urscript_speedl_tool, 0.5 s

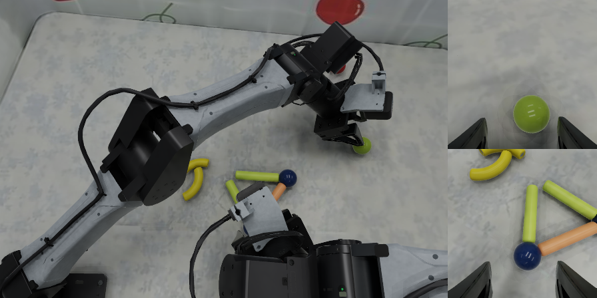R 47 577 118, -27 78 56, 85 -7 52, 49. L 256 616 317, 73 65 -20, -26 -1 -96, 51. Camera 678, 0 91 41, 100 1 0

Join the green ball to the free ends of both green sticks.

speedl(in_tool([0.000, 0.000, 0.000, 0.00, 0.00, 0.00]), a=5) # right
rq_move(127) # right
speedl(in_tool([-0.014, 0.011, 0.030, 0.00, 0.00, 0.00]), a=5) # left
rq_move(121) # left
